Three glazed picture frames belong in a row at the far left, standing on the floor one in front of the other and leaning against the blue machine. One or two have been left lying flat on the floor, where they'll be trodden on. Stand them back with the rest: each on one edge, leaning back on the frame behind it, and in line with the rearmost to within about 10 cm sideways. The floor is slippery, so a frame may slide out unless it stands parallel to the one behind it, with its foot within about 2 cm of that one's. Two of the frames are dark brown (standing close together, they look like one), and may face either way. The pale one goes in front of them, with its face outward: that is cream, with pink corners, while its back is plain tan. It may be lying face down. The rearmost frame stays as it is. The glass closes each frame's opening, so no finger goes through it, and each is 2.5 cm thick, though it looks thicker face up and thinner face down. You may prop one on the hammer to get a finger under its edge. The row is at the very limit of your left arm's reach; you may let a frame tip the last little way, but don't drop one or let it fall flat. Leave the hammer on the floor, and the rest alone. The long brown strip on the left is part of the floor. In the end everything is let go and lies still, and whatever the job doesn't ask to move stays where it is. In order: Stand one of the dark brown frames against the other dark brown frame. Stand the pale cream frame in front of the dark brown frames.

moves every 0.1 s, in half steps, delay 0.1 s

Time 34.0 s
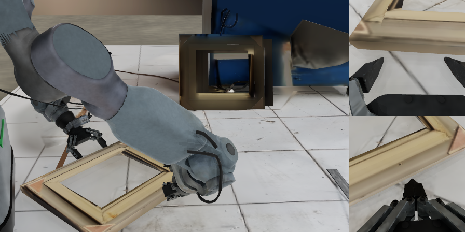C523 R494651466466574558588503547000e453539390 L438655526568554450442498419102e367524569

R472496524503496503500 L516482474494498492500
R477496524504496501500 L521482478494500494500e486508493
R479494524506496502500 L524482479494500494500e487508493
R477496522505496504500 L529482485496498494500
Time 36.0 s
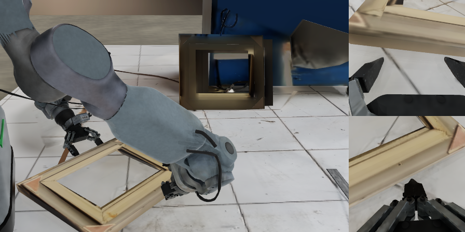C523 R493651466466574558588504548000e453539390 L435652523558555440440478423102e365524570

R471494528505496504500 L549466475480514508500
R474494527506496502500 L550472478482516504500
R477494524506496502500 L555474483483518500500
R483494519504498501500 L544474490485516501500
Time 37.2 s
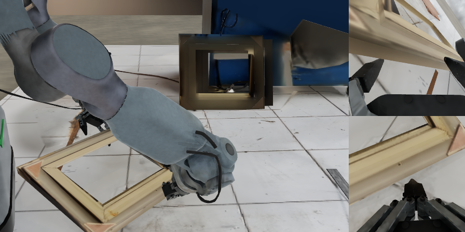C523 R494651466467574559588502547000e454539390 L440633520531541414447433449102e375524569

R504500501 L529442483481488525500
R504500501 L529448485482486526500
R501500504 L528456487484486528500
R501500504 L530462487484488528500
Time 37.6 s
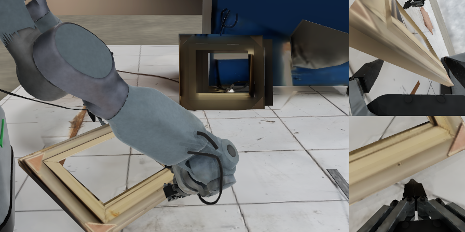C523 R495652466467574559588502547000e454539391 L445624518532537413469417453102e374520573

R501498504 L533466486484486526500
R501498504 L532468488486486527500
R500498506 L528468487486486527500
R500498506 L531474490484486526500
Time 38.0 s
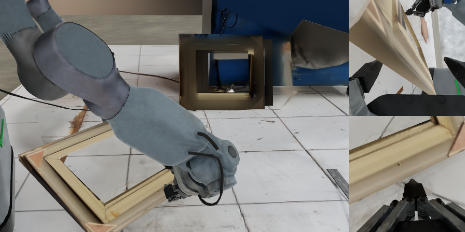C523 R495652465467574559588503547000e454539391 L451618516534536413493409460102e374519574

R499498508 L527482489484488526500
R499498508 L520492492492492516500
R500498506 L518494496493494513500
R501498504 L519492494491492518500
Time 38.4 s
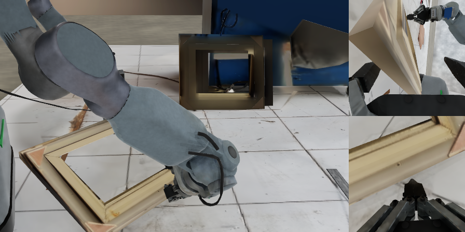C523 R495652465467574559588502547000e454539391 L454617516535534413510406467102e375519574

L522492493491492518500
L521490495490492516500e522490504
L522492493490490516500e528488506
L515498495493494519500
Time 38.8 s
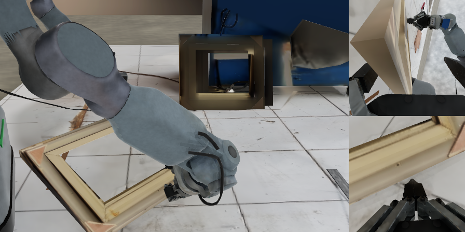C523 R495652466467573559588502547000e454539392 L459615515537533414525406474102e378518574

L508496494495496513500
L504496495
L499496496
L501496496
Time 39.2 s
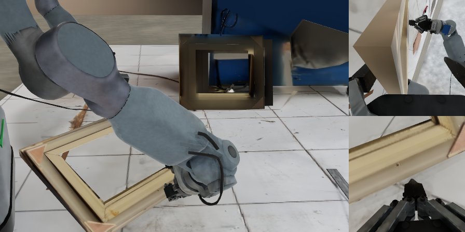C523 R495652466467573559588502547000e454539392 L459616515537534414531408477102e381516575

L501496496
L501496496
L501496496
hold
hold
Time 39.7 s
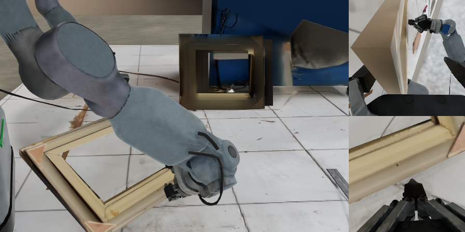C523 R495652466467573559588502547000e454539392 L460615515537534413530408477102e381516575

hold
hold
L496514505500500500460
L491528507500500500460
R513476488 L488534509502500501460
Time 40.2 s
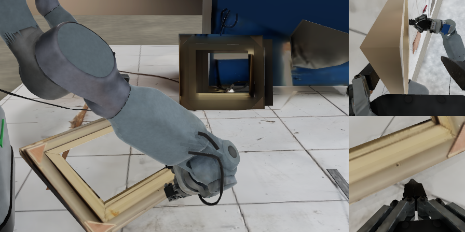C523 R496652466467573559588502547000e455538390 L459617515537533413530407477075e383517574

R524452475 L488530509502500501460e527506489
R528448476 L490524509502500501460e529502491
R526448475 L490522509502502501460
R525444473 L497516509502500501464
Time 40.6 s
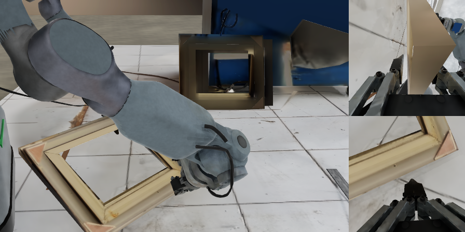C523 R500642461466573559588503547000e454536383 L457622516536534413530408476025e386518572

R527450471500502500500 L497512508500500500476
R514452467503514499500 L497504503500500500476
R503452456503524499500 L497498503500500500475e515486505
R496472464501514498500 L497498501e517484506
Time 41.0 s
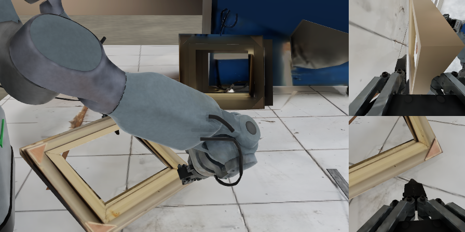C523 R504632453473573563593502538000e451534373 L457623517537534414530408476025e387518572

R493480483503512499500 L508478520505502498490
R493480485504518499500 L524458534510500495490
R489484464503520499500 L534444548513500494490
R490490480501510498500 L523462530506500496490
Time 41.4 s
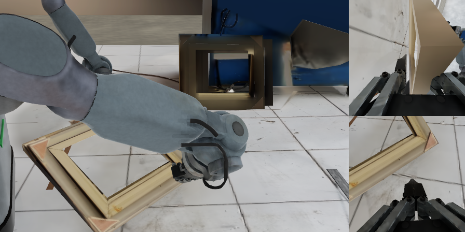C523 R503628449481571568596500527000e443533362 L460617523537539416529409470025e388511576

R491486484501512498500 L523462525506500496490e510460519
R495480479503518499500 L523454530508502496490e510448525
R489482466502520501500e461478448 L533440544509502493490
R492490480500512500500 L525460526504500495490
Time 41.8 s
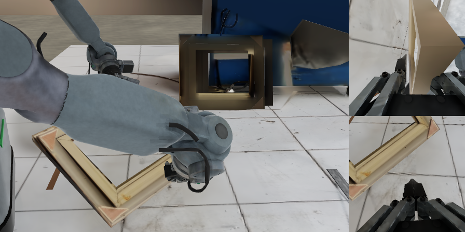C523 R502624445489570571599500515000e437530354 L465609530537543418526410465025e388503581

R490490481501510498500 L520462522505500498490
R493484478503516499500 L525454532508500496490
R489484466502520501500 L537438545509500493490e506444519
R492488480500512500500 L527458526505500493490e515458512
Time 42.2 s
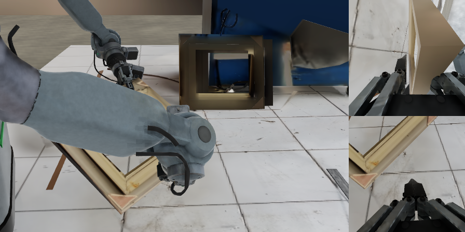C523 R501621440498569573600499504000e430527347 L469601537538547420524412460025e387495584

R491488482500512500500 L521460524506500496490
R495482477503518499500 L523454531508500496490
R489484466503520499500 L535440544509500493490
R490490480501512498500 L529458527504500495490e511466506
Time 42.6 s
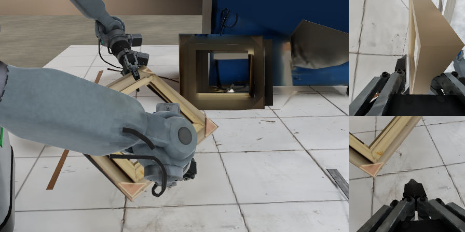C523 R500618436507567574600498492000e424523341 L473593543539550423522414454025e388487586

R490488481500512500500 L525460526506500496490e513462505
R493482476503518499500 L526454535510502495490
R490482469503520499500 L536442547511500493490
R490490481500512500500 L525460530506500496490
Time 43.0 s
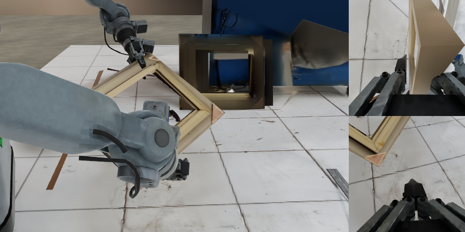C523 R499614432516566573598498480000e417520337 L478585550540554426519416449025e389480587

R490490480500512500500 L524462528508500496490
R494482475503518499500 L528456540510500495490e512456502
R488484468502520501500 L540440550512498491490e515446501
R490490481502512501500 L527460531508500494490
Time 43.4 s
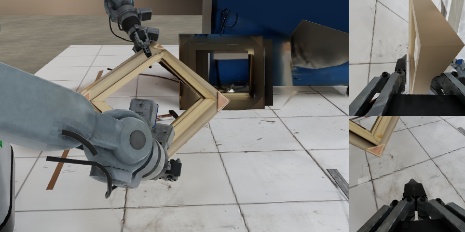C523 R498611427525565572595498469000e410516333 L483578557541558430517419443025e389474588

R491488482500512500500 L525464532510500495490
R494482475501518498500 L528460540512500496490
R489482473503518499500 L540444550515500493490e514454496
R490490481502510501500 L530460536511498493490e519458494
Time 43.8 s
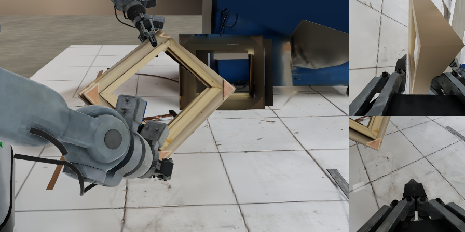C523 R496608422533564570591498459000e404512331 L487571564542563435515424437025e391468588

R491488482502512501500 L527464537512500496490
R494482475503518499500 L527462544514500496490
R489482473502520501500 L541450553517500493490
R491490482500512500500 L532460537511498493490e518464491
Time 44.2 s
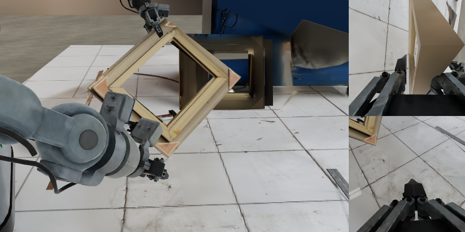C523 R495605418541562567586499448000e397509329 L492564572543568441513430429025e394461587

R493488483502512501500 L530464536513500494490e523460489
R494484475503518499500 L528462546517502495490
R489482471503520499500 L539450556519500494490
R491488484502512501500 L530462540512498496490
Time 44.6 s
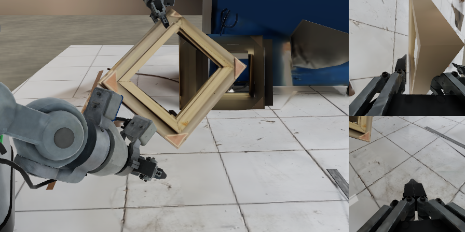C523 R494602413549561562579499439000e390506329 L498558579545573448511438423025e397454585

R493486483502512501500 L528466540512498496490e522466485
R494482475503518499500 L532462547518500496490e530460481
R489482471503522499500 L541450559524500493490
R491488484500512500500 L531462543515498495490
